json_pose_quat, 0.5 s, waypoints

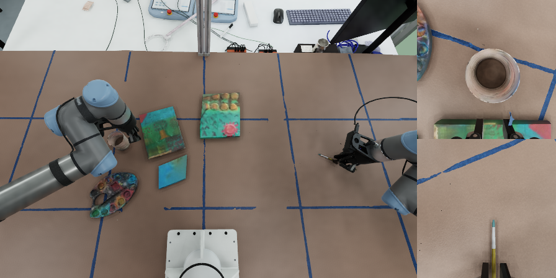R 389 -581 24, 8 15 -99, 90 -44 0, 18. L 495 280 62, 1 0 -100, 96 30 1, 32. Camera 194 -4 829, 34 -2 -94, -1 -100 2
{"right": {"position": [0.389, -0.581, 0.024], "rotation": [0.045, -0.844, -0.529, -0.073], "gripper": 0.018}, "left": {"position": [0.495, 0.280, 0.062], "rotation": [0.002, 0.594, 0.805, 0.002], "gripper": 0.032}}

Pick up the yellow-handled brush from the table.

{"right": {"position": [0.389, -0.580, 0.013], "rotation": [0.045, -0.843, -0.530, -0.075]}}
